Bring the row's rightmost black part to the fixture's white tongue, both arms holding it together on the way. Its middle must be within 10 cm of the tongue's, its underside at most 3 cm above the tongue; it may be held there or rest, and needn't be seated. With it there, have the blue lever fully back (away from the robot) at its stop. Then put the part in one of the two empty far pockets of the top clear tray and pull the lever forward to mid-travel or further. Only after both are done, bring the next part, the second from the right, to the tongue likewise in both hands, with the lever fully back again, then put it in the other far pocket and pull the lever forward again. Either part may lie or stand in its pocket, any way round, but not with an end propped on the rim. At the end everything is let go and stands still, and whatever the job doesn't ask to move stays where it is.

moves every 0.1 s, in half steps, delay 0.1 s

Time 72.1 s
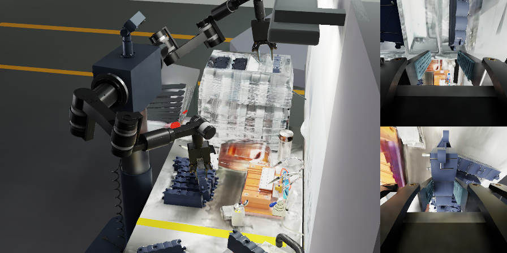C530 R514826701509596527401511493034 L597731820520597510597482481054 E508545

R502490510500516498500 L492490492
R500480516499524496500 L489480488
R501482514499520496500 L491482488500500502500
R501482512499520496500 L492482490
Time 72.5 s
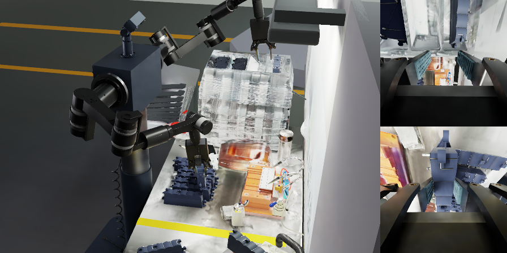C530 R514824704513596525401512507034 L595729818520597510597482481054 E508545

R499480513499522496500 L491480488
R499488506500512498500 L494488493
R500496502 L500496498
hold
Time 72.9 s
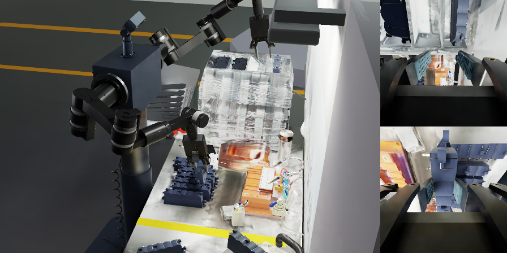C530 R514821706518596523403514519034 L594726816519598510597483481054 E508545

hold
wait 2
L499504488
L497518458504500499500
L492536420506498499500
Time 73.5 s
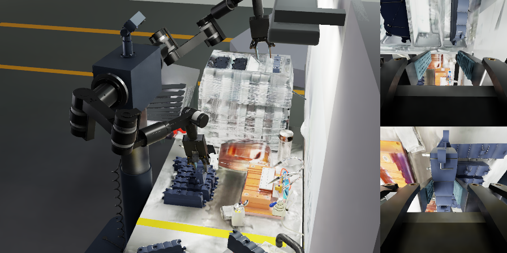C530 R514821706518596523403514518034 L594727814520597511597483482054 E508545

L484558383508498498500
L471576357507500496500
L451594341507502496500
L427608336
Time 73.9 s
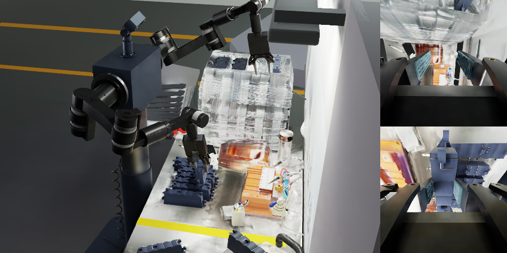C530 R514821706518596523403514518034 L589740789521596516597481483054 E508545

L407614340
L391616350501504504500
L383608370501504506500
L389592396501504506500
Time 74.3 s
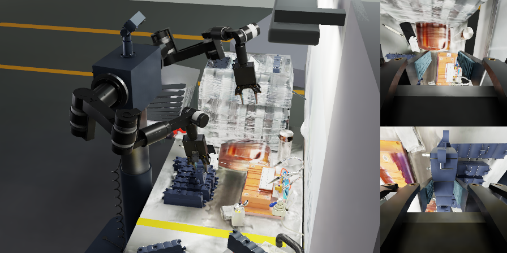C530 R514821706518596523403514518034 L569764756521596517597482483054 E508545

L408570426499502504500
L444540461
L478514484
L497502497
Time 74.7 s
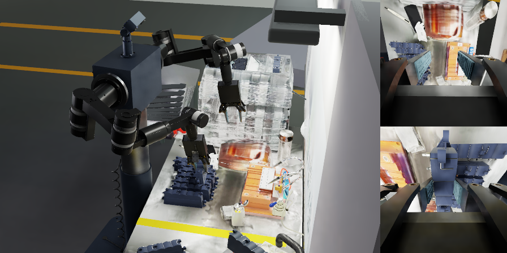C530 R514821706518596523403514519034 L553776743518597517597485481054 E508545

hold
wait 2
L482522485
L438576450
L377630417498502502500
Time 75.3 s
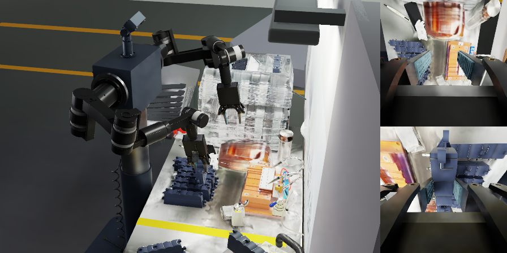C530 R514821706518596523403514518034 L550781740519597517597484483054 E508545

L331648402495504503500
L323626414493504506500
L371578445493504506500
L446530479
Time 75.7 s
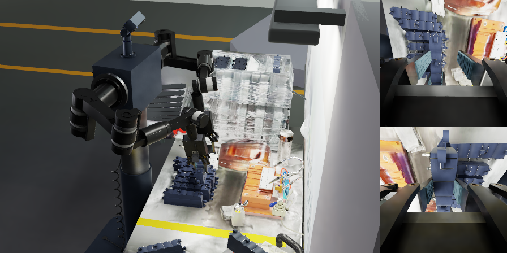C530 R514821706518596523403514518034 L518807722516598512597486482054 E508545

L491506498
hold
hold
hold
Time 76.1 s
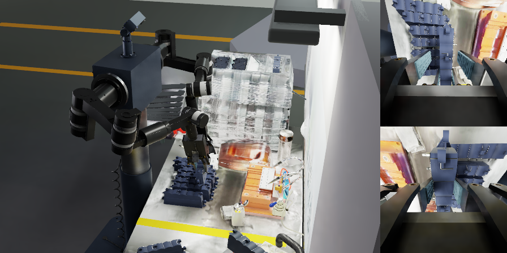C530 R514821706518596523403514518034 L514809721515598511597487482054 E508545

hold
L502512502
L505522503
L505524503
L505524503
L503528503
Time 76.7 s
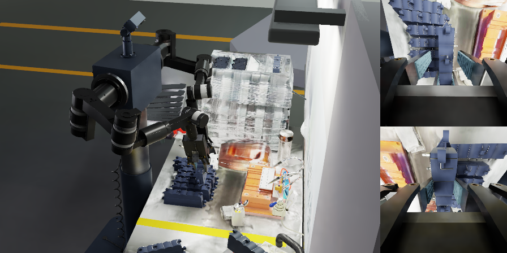C530 R514821706518596523403514518034 L515813721516598511597487482054 E508545

L503526503
L503526503
L505526503
L505526503
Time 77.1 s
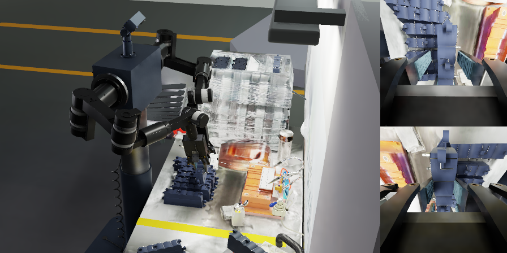C530 R514821706518596523403514518034 L516819722516598511598487482054 E508545

L502514502502502500495
L500502500502502500495
L500500500500500500495
L500500500500500500491
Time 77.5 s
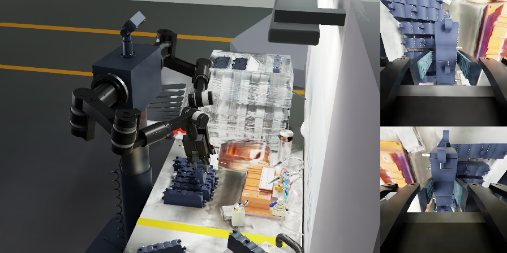C530 R514821706518596523403514518034 L516821722516598511597486482049 E508545

L500500500500500500491
L498500500500500500491
L500500500500500500491
L500498500500500500495
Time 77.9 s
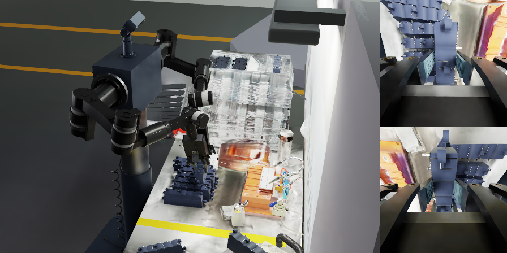C530 R514821706518596523403514518034 L517821722516598511597486482036 E508545

L500498500500500500491
L500500500500500500491
L500500500500500500495
L500500500500500500495
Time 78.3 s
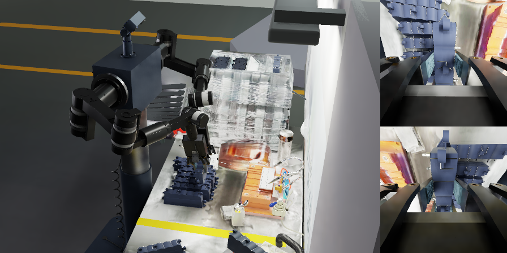C530 R514821706518596523403514518034 L517821722516598511597486482034 E508545

R514498499500500498500 L512498499500500498495
R524496499499500496500 L523496501499500496506
R529494500499500494500 L527496500
R528496498 L526496498499500496500
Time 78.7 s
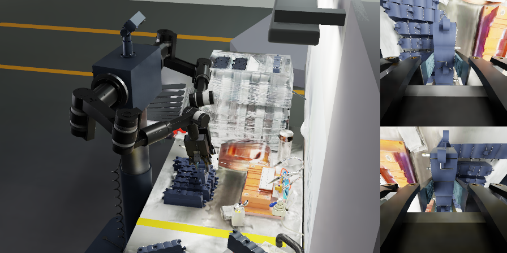C530 R516821706519595523403515518034 L520821722518598511597484482034 E508545

R528496498501498496500 L526496498499500494500
R529496500501498494500 L529496500
R529496500 L529496500499500496500
R528496498499500496500 L527496500499500496500
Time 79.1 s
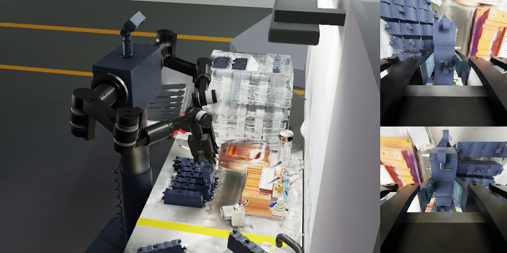C530 R522820705522595523403519517034 L525820722521597510597481483034 E508545

R529496500499500494500 L527496500501500496500
R529496500 L526496498501500494500
R530496497499498496500 L527496500
R527496500499498494500 L527498500499500496500
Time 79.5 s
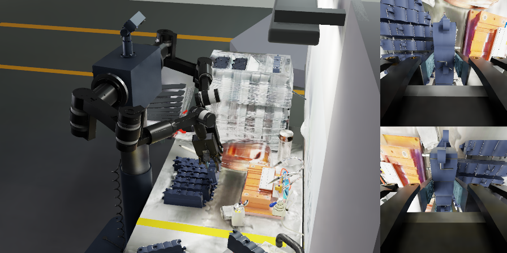C530 R528820705525594523404522516034 L531820722524596511596478484034 E508545

R529496500 L528498498499500494500
R529498500499500496500 L526498498
R529498500499500494500 L527496500499500496500
R527496500 L527496500499498496500
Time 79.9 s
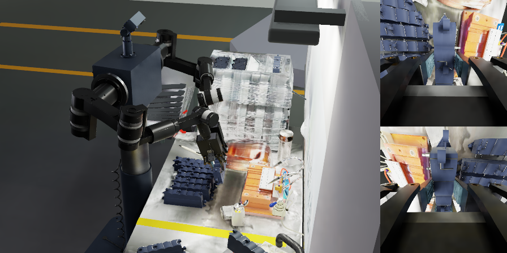C530 R534819705528593522405525516034 L537819721527596510595474484034 E508545

R528496498499498496500 L527498500499498496500
R529498500501500494500 L526498498499500494500
R529498500 L528498498
R528498498499500496500 L527498500501500496500
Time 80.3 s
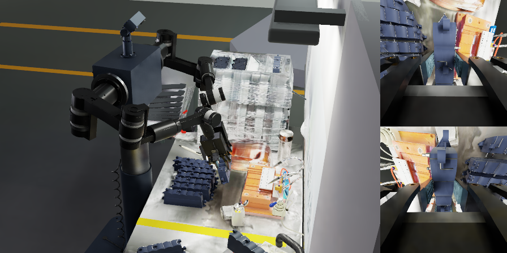C530 R540819705532592522405529515034 L543819722531595510595471485034 E508545

R527498500499498494500 L527498500501498494500
R529498500 L526500498
R529500500499500496500 L526500498499500496500
R527500500499500496500 L527498500499500494500
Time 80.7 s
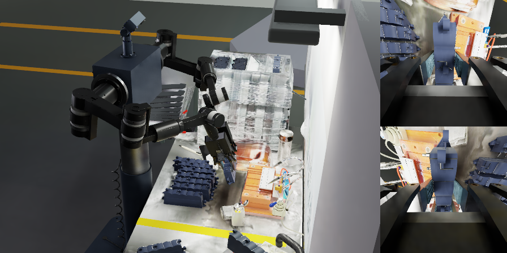C530 R547818705535591522406532514034 L549818721534594510594468486034 E508545

R526500498499500496500 L527498500
R528500498499500494500 L528500498499500496500
R531498499499498494500 L528500498499498494500
R529500500 L527500500
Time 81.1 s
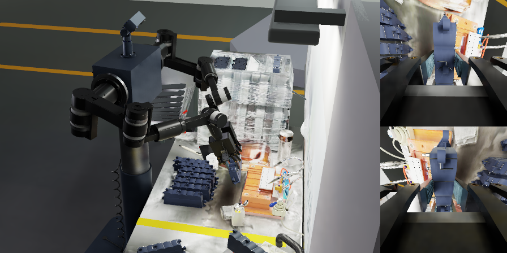C530 R553818705538590521408536513034 L555818721537592509592464487034 E508545

R526500498501500496500 L527502500499500496500
R527500500501500494500 L526502498
R529502500 L527502500501500496500
R529502500499498496500 L527500500501498494500
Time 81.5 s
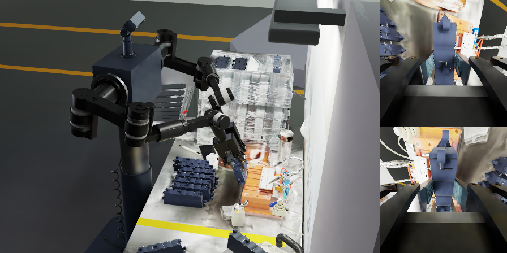C530 R558819704541589521409539513034 L561818721540591509591462487034 E508545

R527502500499500494500 L526502498
R527502500 L526502498499500496500
R529502500499498496500 L526502498499500494500
R527502500499498494500 L527502500
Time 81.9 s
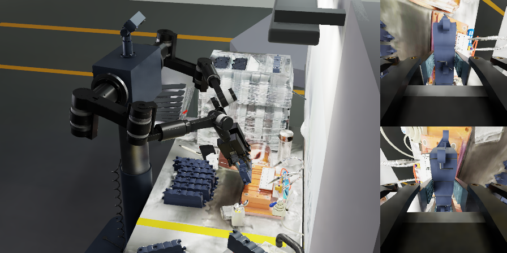C530 R564819704543588521410542512034 L567819721543590509590458488034 E508545

R527504500 L527504500499500496500
R527504500499498496500 L527506500499498494500
R529504500501500496500 L527506500
R526504498501500496500 L524506499499500496500
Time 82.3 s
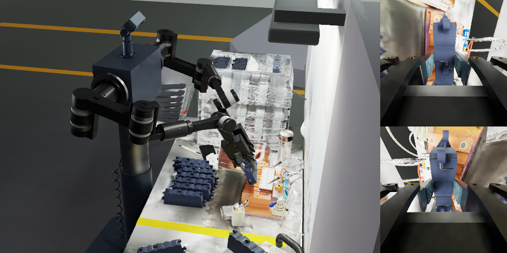C530 R570820704546586521411545511034 L572820721546588509589455489034 E508545

R525506501499498494500 L524506499499500494500
R527508500 L526508498
R529510500499500496500 L527510500501498496500
R527508500499500496500 L524508499501498494500
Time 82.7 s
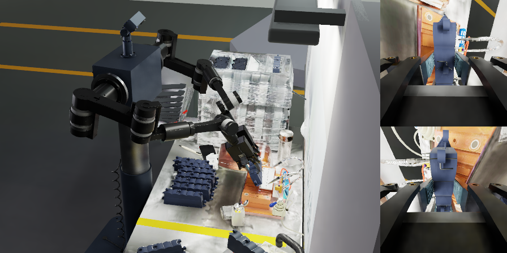C530 R576821704549585521413548510034 L578821720549587508587452490034 E508545

R523508501499500496500 L524508499
R524510499501500496500 L524510499499500496500
R525510501501500494500 L524510499
R515506501500500498517 L513506501
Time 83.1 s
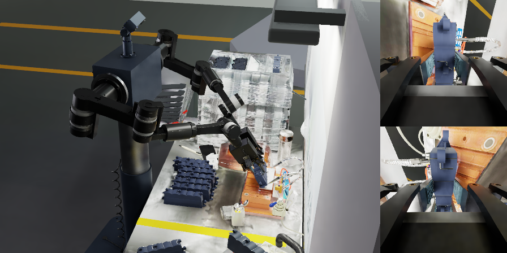C530 R581823704552583521414551510034 L583823720552585508586449490034 E508545

R504502499498498500517
R500500500500500500514
hold
hold
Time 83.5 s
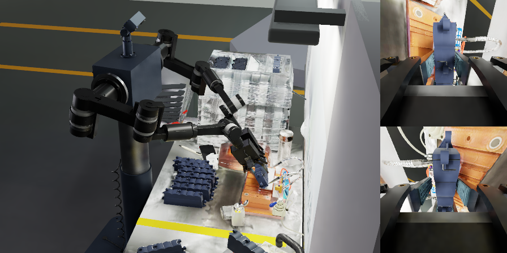C530 R583824704552583520415551510048 L584824720552585508586449490034 E508545

hold
hold
R496494491
R491490479
R492488473
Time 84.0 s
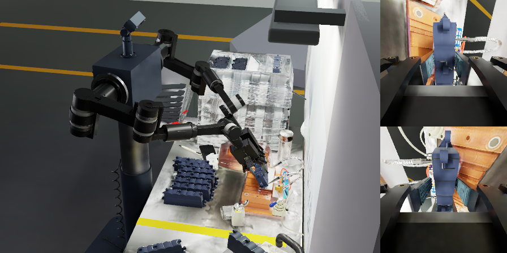C530 R582823703552583521415552510048 L584824720552585508586449490034 E508545

R492488473
R492488475
R491488477
R491486477
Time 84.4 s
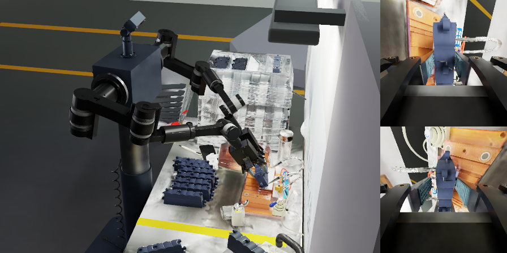C530 R580821698552583521415552509048 L584824720551585508586449490034 E508545

R491488479
R493492485
R493490487
R493488487
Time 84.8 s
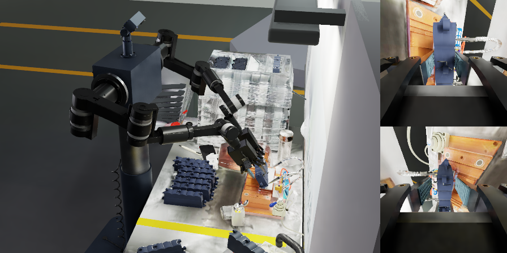C530 R579818694552583521415552509048 L584824720551585508586449490034 E508545

R493490489
R493490489
R494490491
R496492491
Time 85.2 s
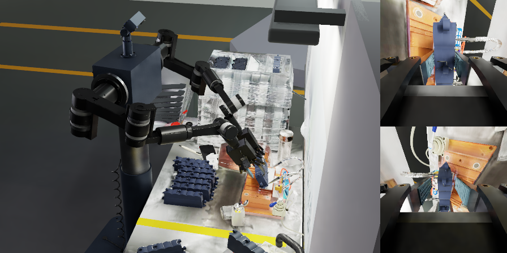C530 R577816692552583521415552509048 L584824720551585508586449490034 E508545

R496492493
R494492493
R495494495
R497494495
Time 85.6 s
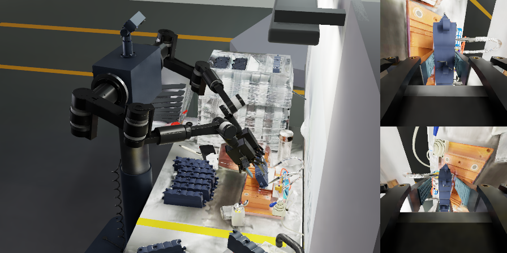C530 R576815691553583521415552509048 L584824720551585508586449490034 E508545

R497494495
R497494497
R497496497
R497496497
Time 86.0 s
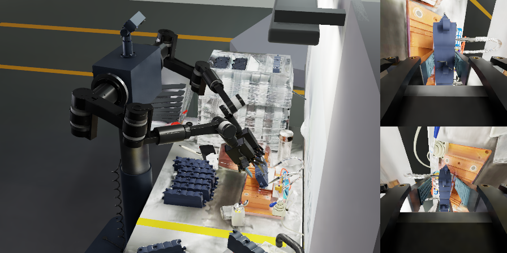C530 R575814690553583521415552509048 L584824720551585508586449490034 E508545

R498496498
R498496498
R498496498
R497496497
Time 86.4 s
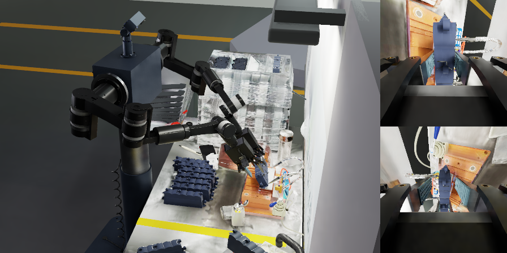C530 R575813689553583521415552509048 L584824720551585508586449490034 E508545

R497496497
R497496497
R498496498
R500496498
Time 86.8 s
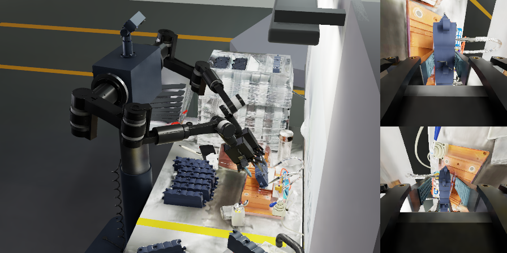C530 R574812689553583520415552509048 L584824720551585508586449490034 E508545

R498496498
R498496498
hold
hold
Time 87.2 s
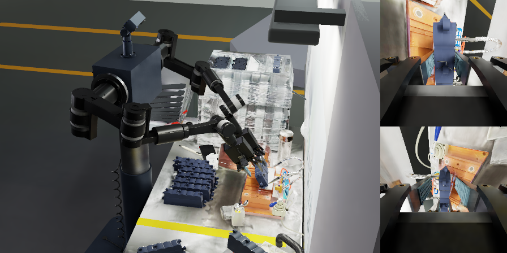C530 R574812688553583520415552509048 L584824720551585508586449490034 E508545

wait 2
R505504493
R517520474503508503500
R532538452505516505500
R539552436506520507500
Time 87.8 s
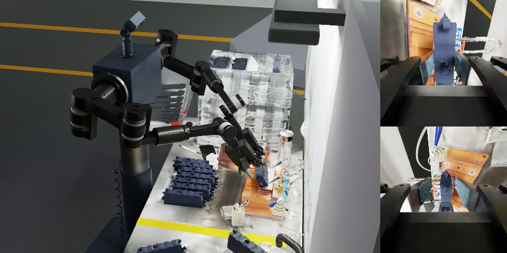C530 R577814684552583519415550514048 L584824720551585508586449490034 E508545

R536562424506524509500
R531564419506524509500
R524560425506522507500
R515548439503518505500
